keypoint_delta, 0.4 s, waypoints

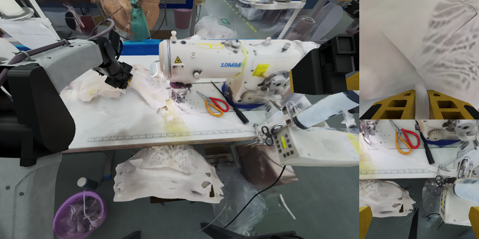R 250 145 177, -4 87 48, 100 0 7, 94. L -213 419 467, 1 89 46, 42 -42 80, 9. Camera 459, 4 83 55, 100 -5 0

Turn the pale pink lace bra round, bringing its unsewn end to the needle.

R500500500 L485486493504511481489497504
